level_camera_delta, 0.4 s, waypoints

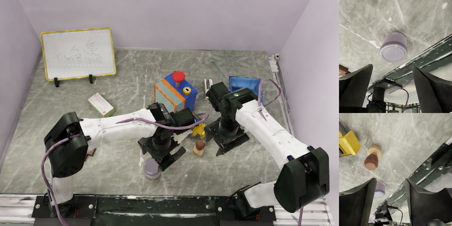R 188 802 358, 11 99 2, 50 -3 -87, 55. L -20 843 322, 3 100 3, 65 0 -76, 79. Camera 938, 3 86 52, 100 -4 0

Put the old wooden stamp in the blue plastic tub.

R457527532514468488500 L365493522503481496463
